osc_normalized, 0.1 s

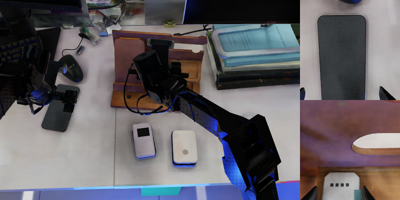R 535 -61 90, 81 -8 -58, -11 -99 -1, 53. L 424 247 69, 26 -5 -97, -21 -98 0, 87. Camera -14 -13 854, 49 -2 -87, -3 -100 1

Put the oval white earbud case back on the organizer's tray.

[-0.015, -0.001, 0.047, 0.000, 0.000, 0.000, -0.21, 0.000, 0.000, 0.000, 0.000, 0.000, 0.000, -1.00]
